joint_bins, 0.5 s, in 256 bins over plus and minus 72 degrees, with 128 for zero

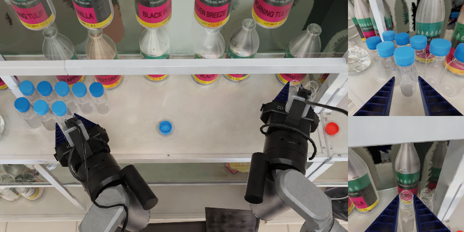R joints -30 -29 35 -105 35 69 -17, 564 -234 120, 94 -29 -18, -30 -96 0, 27. L joints -20 21 -26 -100 -47 71 19, 524 296 63, 83 50 -24, 50 -86 -6, 46. Camera 139 61 1013, 38 -2 -93, -4 -100 0

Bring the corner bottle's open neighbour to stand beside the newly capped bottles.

127 123 131 102 107 134 109 0 146 144 121 86 140 125 141 125
